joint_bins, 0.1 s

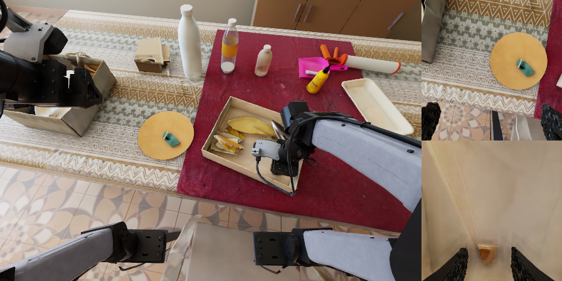R joints 3 88 47 -51 0 -71, 230 -217 20, -2 0 -100, 96 -28 -2, 44. L joints 13 78 99 -85 7 11, 275 275 296, 45 -1 -90, 0 -100 1, 94. Camera 47 -3 556, 46 1 -89, 2 -100 0

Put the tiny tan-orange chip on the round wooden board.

128 128 128 127 128 128 119 128 128 128 128 128 128 255
